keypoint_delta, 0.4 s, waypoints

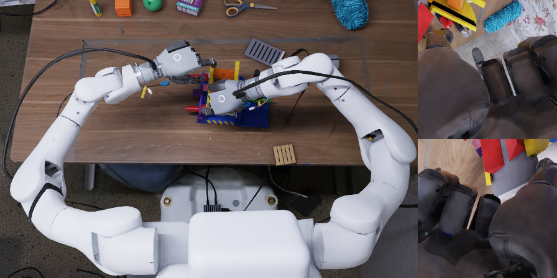R 44 1100 442, 0 92 40, 100 2 -5, 76, tips -67 -126 232, -67 -217 231, -25 -142 130, -7 -151 124, 12 -154 121. L -5 1043 529, 48 82 31, 62 -57 54, 35, tips -55 143 227, -55 188 228, -20 146 129, -1 148 123, 18 153 118. Camera 1279, 0 96 29, 100 0 0

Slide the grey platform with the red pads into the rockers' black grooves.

R502503507543501499457499503t500500500 L500500500503498502497503498t500500500i500499500
